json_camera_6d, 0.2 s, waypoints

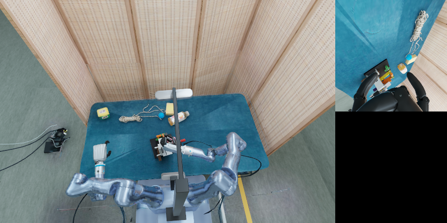R -9 166 1272, -25 -44 87, -96 26 -14, 18, tips -29 100 108, -50 114 131, -52 87 95, -55 85 65, -70 83 53. L -388 239 1279, 47 -10 88, -13 -99 -4, 51, tips 25 94 124, 45 132 140, 38 76 82, 48 74 63, 62 70 51. Camera 1406, -1 -54 -84
{"right": {"position": [-0.009, 0.166, 1.272], "rotation": [0.158, 0.863, 0.479, -0.956, 0.256, -0.144], "gripper": 0.018, "thumb": [-0.029, 0.100, 0.108], "index": [-0.050, 0.114, 0.131], "middle": [-0.052, 0.087, 0.095], "ring": [-0.055, 0.085, 0.065], "little": [-0.070, 0.083, 0.053]}, "left": {"position": [-0.388, 0.239, 1.279], "rotation": [-0.872, 0.091, 0.480, -0.128, -0.991, -0.044], "gripper": 0.051, "thumb": [0.025, 0.094, 0.124], "index": [0.045, 0.132, 0.140], "middle": [0.038, 0.076, 0.082], "ring": [0.048, 0.074, 0.063], "little": [0.062, 0.070, 0.051]}}

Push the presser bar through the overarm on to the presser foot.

{"right": {"position": [-0.010, 0.168, 1.273], "rotation": [0.156, 0.868, 0.471, -0.956, 0.253, -0.150], "gripper": 0.000, "thumb": [-0.029, 0.100, 0.108], "index": [-0.050, 0.113, 0.131], "middle": [-0.052, 0.087, 0.095], "ring": [-0.055, 0.085, 0.065], "little": [-0.070, 0.083, 0.053]}, "left": {"position": [-0.387, 0.239, 1.278], "rotation": [-0.872, 0.091, 0.481, -0.127, -0.991, -0.043], "gripper": 0.053, "thumb": [0.024, 0.095, 0.123], "index": [0.045, 0.131, 0.140], "middle": [0.038, 0.076, 0.082], "ring": [0.048, 0.074, 0.063], "little": [0.062, 0.070, 0.051]}}
